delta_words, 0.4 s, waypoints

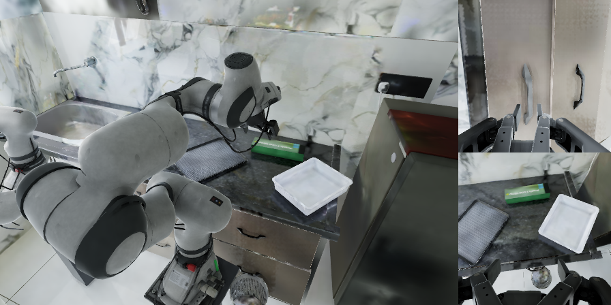R 99 503 767, 23 88 42, 88 1 -48, 89. L -459 969 885, 31 50 81, -18 87 -46, 29. Camera 896, 0 60 80, 100 1 0

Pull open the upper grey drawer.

R left 21 down 14 away 14 tipnear 2 ccw 3 close 39 L right 6 down 8 away 14 open 1
